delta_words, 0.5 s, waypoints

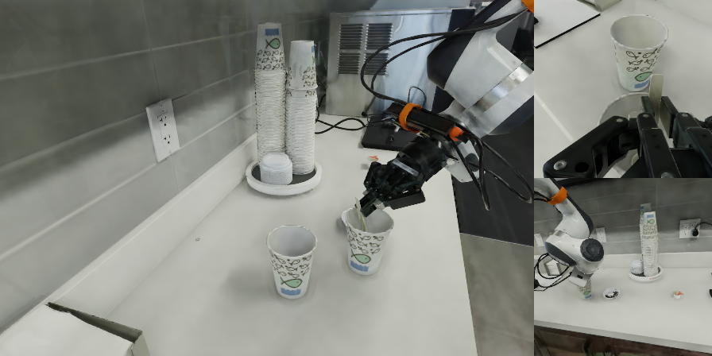R 171 336 500, -78 54 -31, -37 0 93, 11. Camera 475, -2 47 88, 100 4 0

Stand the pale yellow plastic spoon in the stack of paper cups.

R left 3 down 5 near 10 ccw 1 close 11
